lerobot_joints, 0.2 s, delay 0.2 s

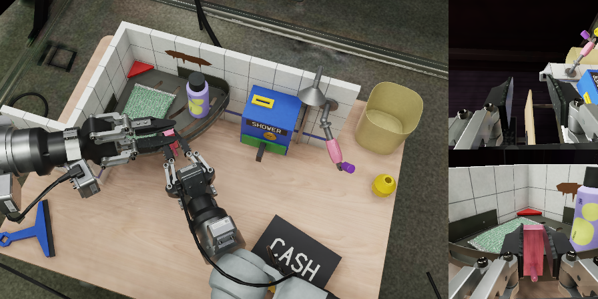R joints -35 82 -51 90 27 2 36, 431 304 202, 73 68 -5, 68 -73 1, 22. L joints 24 16 44 -111 35 -46 -45, 362 259 374, 51 -86 -7, -14 -1 -99, 33. Camera 83 78 994, 41 14 -90, 32 -95 0
{"right_j1.pos": -35.2, "right_j2.pos": 81.8, "right_j3.pos": -51.5, "right_j4.pos": 90.1, "right_j5.pos": 27.4, "right_j6.pos": 2.2, "right_j7.pos": 35.5, "right_grip.pos": 22, "left_j1.pos": 23.9, "left_j2.pos": 16.4, "left_j3.pos": 43.9, "left_j4.pos": -110.8, "left_j5.pos": 34.5, "left_j6.pos": -46.1, "left_j7.pos": -45.0, "left_grip.pos": 33}

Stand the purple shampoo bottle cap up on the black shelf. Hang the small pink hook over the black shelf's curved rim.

{"right_j1.pos": -35.2, "right_j2.pos": 81.6, "right_j3.pos": -51.8, "right_j4.pos": 89.1, "right_j5.pos": 27.3, "right_j6.pos": 3.4, "right_j7.pos": 35.5, "right_grip.pos": 0, "left_j1.pos": 23.9, "left_j2.pos": 16.4, "left_j3.pos": 43.9, "left_j4.pos": -110.8, "left_j5.pos": 34.5, "left_j6.pos": -46.1, "left_j7.pos": -45.0, "left_grip.pos": 34}
